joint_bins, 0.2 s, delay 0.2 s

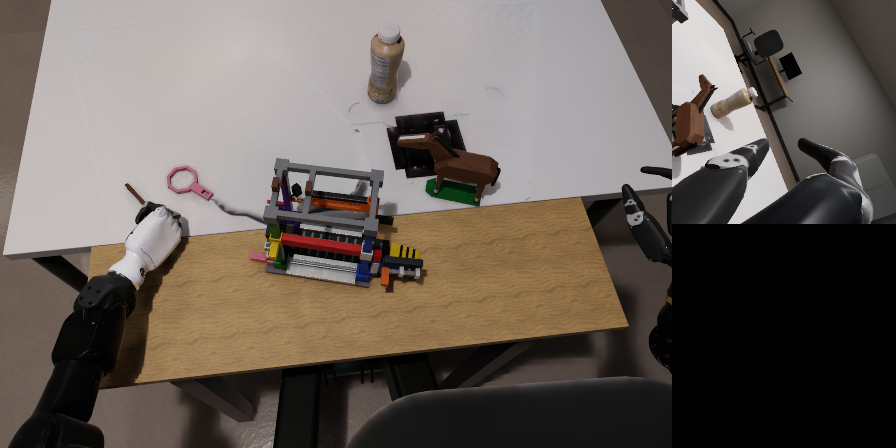R joints -10 -66 23 -23 5 6 -53, 427 -341 316, 85 52 -1, 25 -38 89, 23, tips -1 93 171, -1 138 178, -14 100 120, -32 100 120, -50 102 118. L joints -34 42 -34 39 116 1 29, 581 370 21, 80 35 -49, 46 -88 12, 32, tips -1 98 165, -5 145 174, 7 102 116, 26 106 115, 44 111 111. Camera 117 64 872, 44 -3 -90, -8 -100 0

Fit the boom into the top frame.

128 128 128 128 128 128 128 73 128 128 128 128 128 128 128 128 128 128 128 128 128 128 128 124 125 127 138 129 130 133 80 128 128 128 128 128 128 128 128 128 128 128 128 128 128 128
